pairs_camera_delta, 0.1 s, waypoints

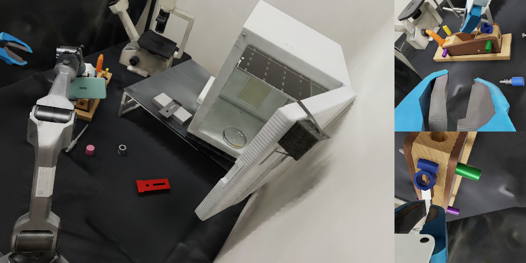R -444 -218 1090, -27 7 96, -96 2 -27, 7. L -602 -262 939, 52 17 84, 4 97 -23, 29. Camera 867, 37 -66 -66

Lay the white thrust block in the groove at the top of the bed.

R: position x=-2 y=+6 z=+0 rotation rx=-0.2 ry=+0.1 rz=+0.0 grip=-7 | L: position x=+0 y=+0 z=+0 grip=+1
